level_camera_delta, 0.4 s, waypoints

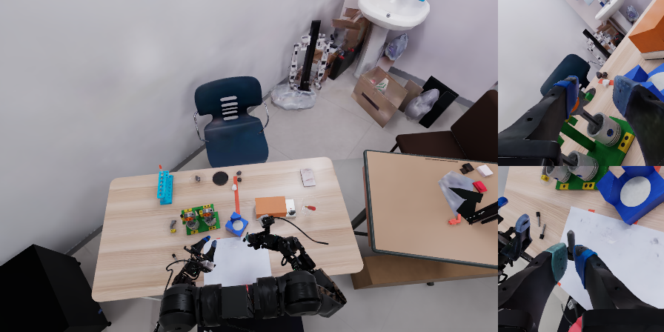R -30 1077 284, -76 57 31, 65 65 39, 5. L -176 1085 278, 54 -12 83, 62 72 -30, 29. Camera 1251, -2 87 50, 100 2 0

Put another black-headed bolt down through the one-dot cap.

R503500503470508514495 L543501482504511526501
